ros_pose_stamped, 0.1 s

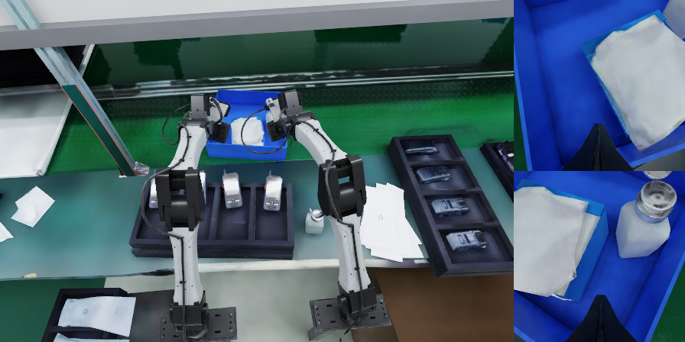R 597 -62 114, 61 25 -75, 38 -92 0, 0. L 604 124 114, 60 -30 -74, -43 -90 1, 0. Camera -109 39 889, 56 -3 -83, -8 -100 -2
right_pose: {position: {x: 0.5969, y: -0.0623, z: 0.1135}, orientation: {x: -0.917, y: -0.184, z: -0.347, w: 0.069}}
right_gripper: {position: 0.0000}
left_pose: {position: {x: 0.6039, y: 0.1238, z: 0.1143}, orientation: {x: 0.911, y: -0.206, z: 0.347, w: 0.086}}
left_gripper: {position: 0.0000}

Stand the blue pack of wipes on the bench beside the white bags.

right_pose: {position: {x: 0.5980, y: -0.0611, z: 0.1167}, orientation: {x: -0.915, y: -0.184, z: -0.350, w: 0.072}}
left_pose: {position: {x: 0.6042, y: 0.1239, z: 0.1179}, orientation: {x: 0.910, y: -0.207, z: 0.350, w: 0.085}}
